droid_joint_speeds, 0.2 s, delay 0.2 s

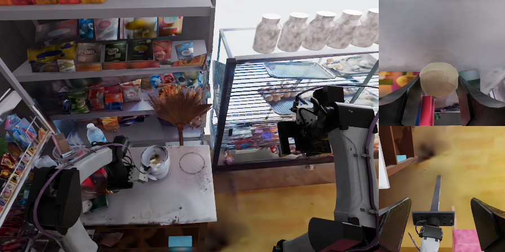R joints -12 86 110 -88 -6 -10, 271 -356 304, 45 1 -89, 0 -100 -1, 87. L joints -7 101 67 -57 0 80, 301 307 50, 0 0 -100, -100 -5 0, 50. Camera -106 -11 825, 70 0 -71, -2 -100 -1

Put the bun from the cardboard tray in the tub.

[0.00, 0.00, 0.00, 0.00, 0.00, 0.00, 0.00, -0.21, 0.33, 1.06, -0.59, 0.00, -0.77, 0.47]
